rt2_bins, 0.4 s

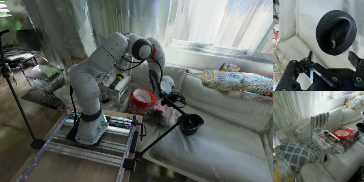R 371 -567 279, -3 -73 -68, -3 68 -73, 89. Camera -488 -376 1135, 74 16 -65, 21 -98 0

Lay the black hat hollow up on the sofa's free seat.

0 128 128 128 128 128 128 0
